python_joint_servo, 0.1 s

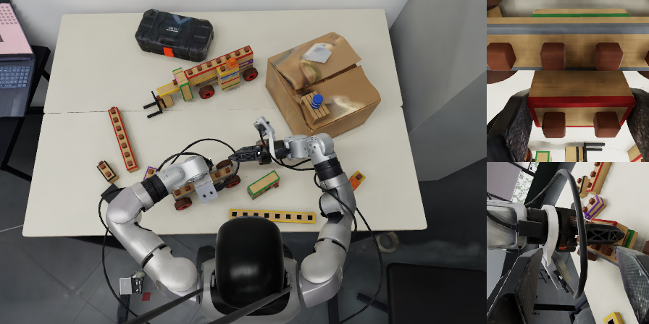R joints -72 -35 30 31 89 72 31, 325 27 173, 0 96 -26, 49 -23 -84, 57. L joints -87 62 -82 -6 20 -9 -72, 312 140 70, 23 10 -97, -41 91 0, 63. Camera 14 3 1034, 32 0 -95, -2 -100 -1
right.servo_j([-1.253, -0.616, 0.519, 0.547, 1.547, 1.252, 0.544])
right.gripper.move(0.057)
left.servo_j([-1.510, 1.082, -1.428, -0.104, 0.349, -0.164, -1.255])
left.gripper.move(0.063)

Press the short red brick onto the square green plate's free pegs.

right.gripper.move(0.058)
left.servo_j([-1.501, 1.079, -1.435, -0.108, 0.365, -0.166, -1.247])
left.gripper.move(0.023)
